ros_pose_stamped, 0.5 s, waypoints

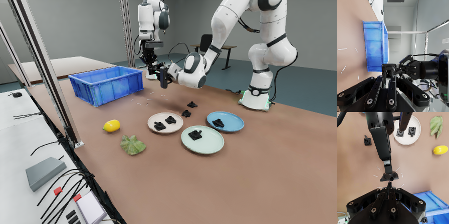R 425 -74 256, 1 0 -100, 99 -12 1, 2. L 429 -17 245, 1 -100 0, 0 0 100, 18. Camera 1082 696 479, -64 -59 -49, -67 74 0
right_pose: {position: {x: 0.4254, y: -0.0735, z: 0.2557}, orientation: {x: 0.747, y: 0.664, z: 0.004, w: 0.004}}
right_gripper: {position: 0.0016}
left_pose: {position: {x: 0.4295, y: -0.0167, z: 0.2450}, orientation: {x: 0.707, y: 0.004, z: 0.004, w: 0.707}}
left_gripper: {position: 0.0179}

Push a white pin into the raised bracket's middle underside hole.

right_pose: {position: {x: 0.4343, y: -0.0693, z: 0.2548}, orientation: {x: 0.704, y: 0.710, z: 0.000, w: -0.002}}
right_gripper: {position: 0.0001}
left_pose: {position: {x: 0.4312, y: -0.0162, z: 0.2450}, orientation: {x: 0.707, y: 0.004, z: 0.005, w: 0.707}}
left_gripper: {position: 0.0003}
